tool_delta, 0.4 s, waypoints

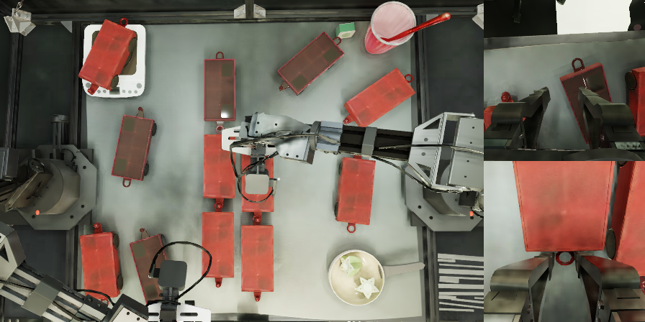R 14 810 101, -1 100 0, -100 -1 0, 20. L -168 745 -256, -14 99 1, -99 -14 4, 33. Camera 850, -3 100 7, 100 3 0

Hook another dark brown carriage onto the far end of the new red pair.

R500500500500500500480 L524520535499507460502
